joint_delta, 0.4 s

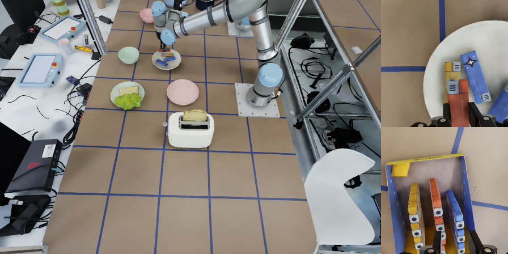R joints 81 -84 122 -142 -74 -202, 539 -254 131, 25 23 -94, -28 95 16, 33. L joints -104 -121 -91 -57 79 165, 596 32 84, -3 -20 -98, -1 98 -20, 24. Camera 456 1138 999, -4 -49 -87, -100 -1 5

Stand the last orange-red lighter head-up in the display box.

R510501496503559559501 L515524470523433338476
